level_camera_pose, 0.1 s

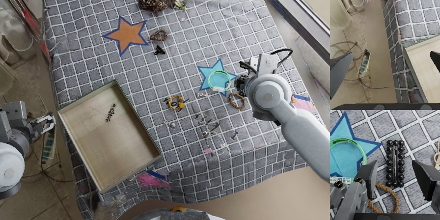R 261 922 422, 8 87 49, 99 0 -15, 47. L -366 833 280, -13 77 63, 98 0 20, 98. Camera 966, 0 94 34, 100 0 0
R565731356508587549599500485047 L409708320487577563598500520098

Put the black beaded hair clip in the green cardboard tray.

R566732356508587549599500484046
